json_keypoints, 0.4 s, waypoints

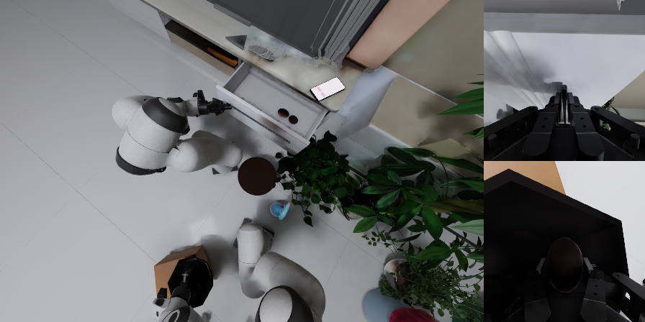R -307 -251 -3, 16 38 -91, 40 82 41, 42. L 127 475 101, 96 -26 -3, 3 2 100, 8. Camera 33 -1 825, 9 22 -97, 94 -33 1
{"right": {"points": [-326.5, -296.9, 106.0, -319.6, -276.7, -16.1, -294.5, -225.7, 9.7]}, "left": {"points": [10.9, 506.5, 104.4, 127.2, 475.5, 114.9, 126.3, 474.9, 87.3]}}

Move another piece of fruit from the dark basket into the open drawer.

{"right": {"points": [-328.5, -303.5, 206.1, -321.0, -283.4, 84.0, -295.8, -232.5, 109.9]}, "left": {"points": [11.7, 503.1, 102.9, 127.3, 470.1, 110.1, 126.7, 469.6, 90.0]}}
